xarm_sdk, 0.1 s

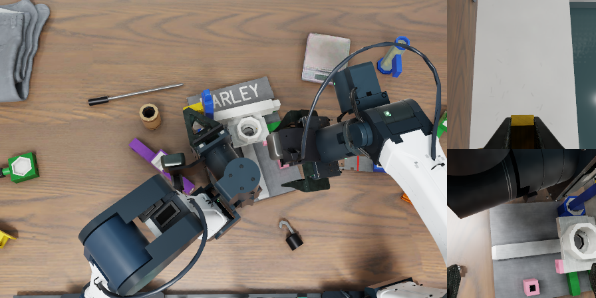R 258 -69 190, 1 66 -75, 97 17 17, 91. L 346 100 177, 83 56 1, -2 1 100, 15. Camera 22 38 925, 33 0 -95, 0 -100 0
right.set_servo_cartesian([257.7, -68.5, 190.2, 167.5, -39.6, 108.1])
right.set_gripper_position(849)
left.set_servo_cartesian([345.8, 99.6, 177.1, 89.7, 1.2, 124.2])
left.set_gripper_position(142)

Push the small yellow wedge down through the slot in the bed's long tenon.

left.set_servo_cartesian([350.3, 99.8, 177.5, 89.6, 0.4, 122.7])
left.set_gripper_position(0)
